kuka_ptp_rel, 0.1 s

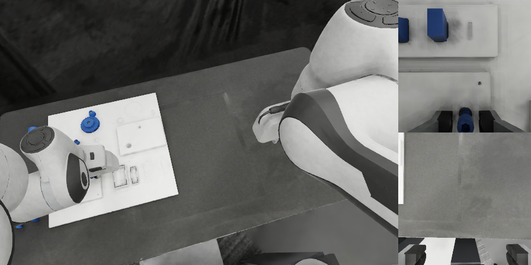R joints 1 -37 -1 -158 -1 119 46, 325 -249 316, -4 -1 -100, -1 -100 1, 77. L joints 2 28 0 -139 0 167 50, 473 266 27, 0 0 -100, -4 -100 0, 24. Camera 167 8 790, 41 -12 -90, -30 -95 -1

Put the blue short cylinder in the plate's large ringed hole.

R: GRIP(77.7)
L: PTP_REL {A1 0.13, A2 -1.78, A3 -0.01, A4 -0.70, A5 0.00, A6 -0.97, A7 0.13}
